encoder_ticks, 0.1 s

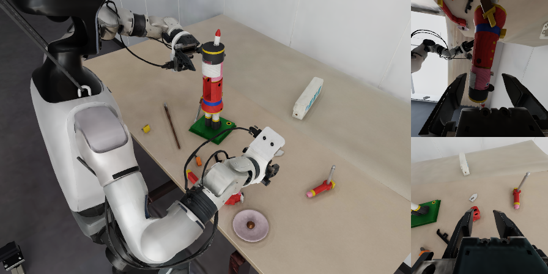R joints -3 -53 -13 -20 69 44 -7, 328 -226 87, 82 23 -52, 18 -97 -15, 37. L joints -96 59 -111 34 76 13 77, 337 67 197, 4 -97 -25, 99 8 -13, 65. Camera -66 -547 624, 40 61 -69, 83 -56 0
2009,1441,1904,1815,2828,2552,1965,37,953,2725,788,2440,2916,2191,2923,65

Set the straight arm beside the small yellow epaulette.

1982,1455,1931,1886,2764,2508,1972,37,967,2753,801,2391,2880,2191,2892,42
